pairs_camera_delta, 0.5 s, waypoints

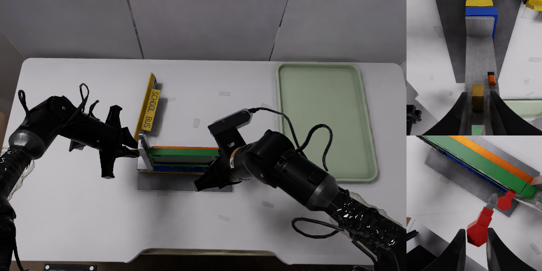R 30 72 727, -31 18 93, 84 -40 36, 17. L -162 35 811, 53 32 79, 2 -93 37, 18. Camera 929, 1 -37 -93

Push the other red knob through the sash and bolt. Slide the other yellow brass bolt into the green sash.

R: position x=+0 y=+0 z=+0 rotation rx=-0.3 ry=+0.2 rz=-0.1 grip=-17 | L: position x=-32 y=+4 z=-1 rotation rx=+6.6 ry=+8.5 rz=-2.3 grip=-1
